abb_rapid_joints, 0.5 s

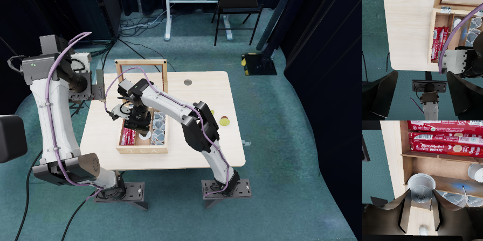R joints 51 123 114 -72 -21 -36, 235 124 121, -20 33 -92, 98 1 -20, 36. L joints 12 85 111 -88 4 9, 269 279 316, 47 2 -88, 3 -100 0, 87. Camera -143 -31 866, 50 -1 -87, -3 -100 0
T_ROB_R: MoveAbsJ [51.0,123.5,113.5,-72.0,-20.9,-36.4], vmax, fine, tool0;
T_ROB_R: g_MoveTo 35.6;
T_ROB_L: MoveAbsJ [11.9,85.1,110.6,-88.0,4.4,8.9], vmax, fine, tool0;
T_ROB_L: g_MoveTo 87.0;

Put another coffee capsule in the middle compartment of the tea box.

T_ROB_R: MoveAbsJ [52.3,127.0,119.4,-73.9,-21.5,-31.9], vmax, fine, tool0;
T_ROB_R: g_MoveTo 28.4;
